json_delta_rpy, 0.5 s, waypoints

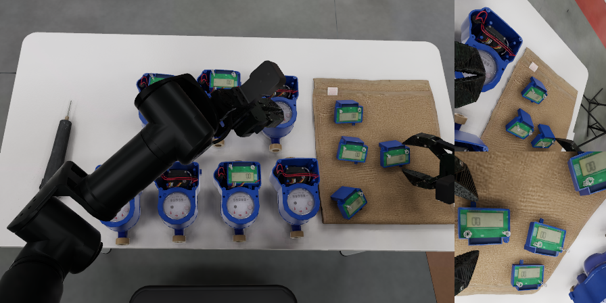R 462 -466 39, 46 47 -75, 79 16 59, 68. L 524 -136 147, 35 -61 -71, -87 -50 -1, 0. Camera 146 1 958, 33 -2 -94, 1 -100 3

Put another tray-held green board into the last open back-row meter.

{"right": {"position": {"x": 3.3, "y": 2.2, "z": -5.6}, "rotation": {"roll": -0.2, "pitch": 0.1, "yaw": -0.1}}, "left": {"position": {"x": 0.0, "y": 0.1, "z": -0.3}, "rotation": {"roll": 0.0, "pitch": 0.1, "yaw": 0.0}}}
